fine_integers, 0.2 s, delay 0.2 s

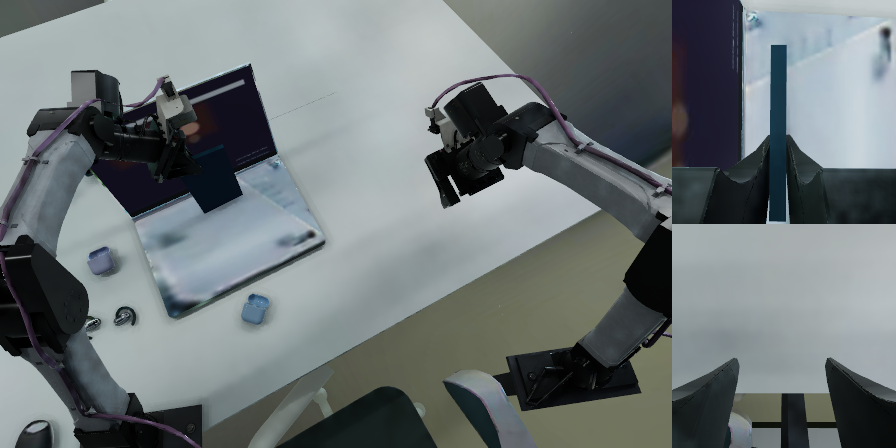R 347 -238 112, 27 10 -96, 35 -94 0, 66. L 452 260 159, 20 -75 -63, -94 -34 11, 9. Camera -5 54 835, 40 -6 -91, -14 -99 0
34708,-23810,11160,-30146,-5381,-4363,6591,45158,26043,15921,20086,-13341,8609,922

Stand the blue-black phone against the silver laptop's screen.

34711,-23810,11163,-30145,-5379,-4367,6629,45262,26201,15874,20443,-13269,8877,2176
